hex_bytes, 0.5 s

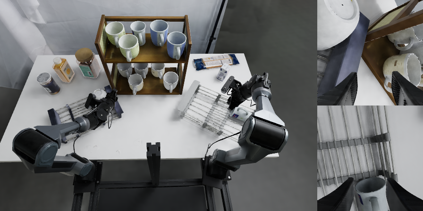R 361 753 461, -5 96 29, 62 -20 76, 39. L -230 783 485, 7 58 81, 49 -73 48, 40. Camera 900, 0 87 49, 100 0 0

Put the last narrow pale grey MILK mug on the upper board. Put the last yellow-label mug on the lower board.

5708FA80595F5826539C58E47357C08907E04459A5
